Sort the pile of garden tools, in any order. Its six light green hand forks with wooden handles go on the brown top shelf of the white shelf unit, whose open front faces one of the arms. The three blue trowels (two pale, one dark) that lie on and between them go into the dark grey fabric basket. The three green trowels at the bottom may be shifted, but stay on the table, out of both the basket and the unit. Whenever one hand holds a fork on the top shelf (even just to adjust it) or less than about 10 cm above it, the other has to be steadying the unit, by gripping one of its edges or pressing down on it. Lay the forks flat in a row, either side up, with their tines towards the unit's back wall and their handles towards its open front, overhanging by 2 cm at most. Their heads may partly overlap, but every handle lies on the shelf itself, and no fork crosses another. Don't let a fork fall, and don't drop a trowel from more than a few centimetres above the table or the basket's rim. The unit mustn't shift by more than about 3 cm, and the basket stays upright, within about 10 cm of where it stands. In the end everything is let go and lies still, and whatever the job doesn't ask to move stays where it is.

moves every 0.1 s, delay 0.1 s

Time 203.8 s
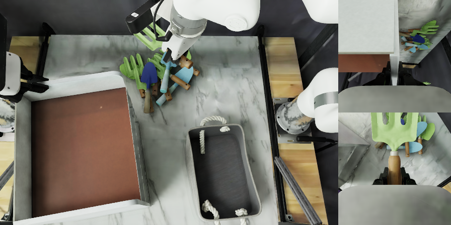C570 R502660349489599508436499423021 L420653323563577511482500598011

R480446468501473504490
R477460457501475503490
R473470448501477503490
R472487442501477502490
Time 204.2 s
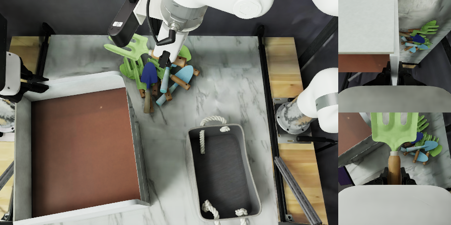C570 R494640333483598503471498404021 L420653323563577511482500598011

R471498441501478502490
R473506441501478501490
R473509440501477502490
R474513441497484501490
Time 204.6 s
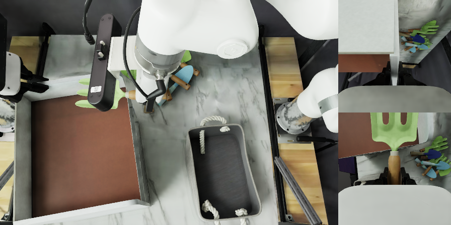C570 R483640307480598498506499400021 L420653323563577511482500598011

R476517443493491499490
R477520446491496499490
R479523446489499498490
R482524450489499498490
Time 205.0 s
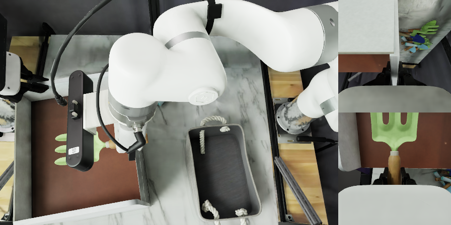C570 R473647282481597484518487402021 L420653323563577511482500598011

R483523455489500498490
R486522468493500498490
R488523481
R492520488
